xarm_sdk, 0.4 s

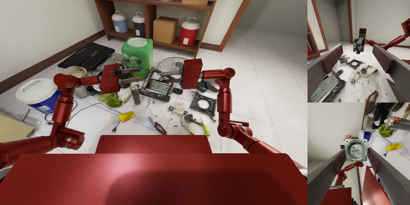R 526 -55 437, 10 98 -17, 9 -18 -98, 44. L 511 75 471, 13 -99 6, -99 -14 -1, 64. Base. Camera 116 2 780, 59 0 -81, 0 -100 0
right.set_servo_cartesian([526.1, -55.5, 436.5, -99.8, -6.3, -4.7])
right.set_gripper_position(395)
left.set_servo_cartesian([511.3, 74.6, 470.6, -6.3, -86.5, 104.0])
left.set_gripper_position(582)
base.move(0.0, 0.0, 0.0)

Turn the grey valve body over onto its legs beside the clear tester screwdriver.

right.set_servo_cartesian([542.3, -70.5, 348.9, -119.0, -18.2, 6.7])
right.set_gripper_position(0)
left.set_servo_cartesian([509.1, 97.4, 468.4, -7.3, -86.8, 105.2])
left.set_gripper_position(571)
